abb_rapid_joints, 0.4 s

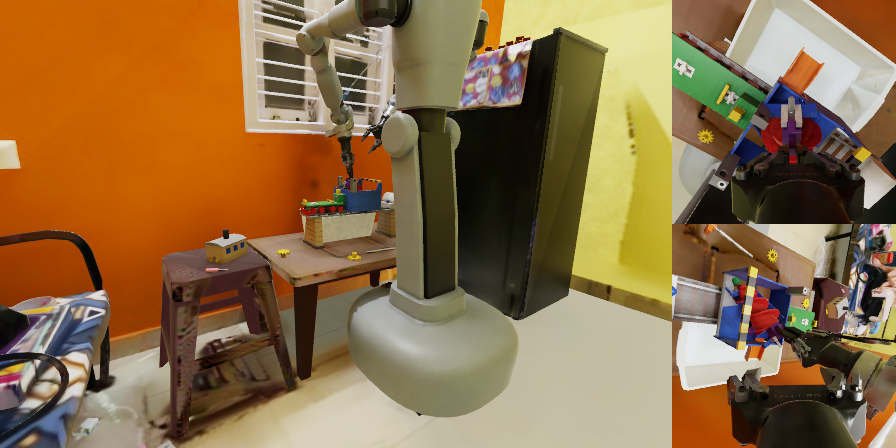R joints 26 41 -99 91 -46 35 9, 454 -104 440, 2 69 -72, -16 72 68, 78. L joints -20 -81 108 -71 153 8 -47, 420 6 299, -20 -9 -98, 53 -84 -3, 10. Camera -814 885 450, 81 -53 -25, -54 -84 1
T_ROB_R: MoveAbsJ [26.5,41.2,-98.5,91.3,-46.0,35.4,9.1], vmax, fine, tool0;
T_ROB_R: g_MoveTo 78.5;
T_ROB_L: MoveAbsJ [-19.6,-81.1,107.5,-70.6,152.7,8.4,-47.1], vmax, fine, tool0;
T_ROB_L: g_MoveTo 9.8;

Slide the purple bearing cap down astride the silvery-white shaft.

T_ROB_R: g_MoveTo 79.6;
T_ROB_L: MoveAbsJ [-18.8,-81.3,107.7,-69.4,153.0,9.1,-46.9], vmax, fine, tool0;
T_ROB_L: g_MoveTo 0.0;
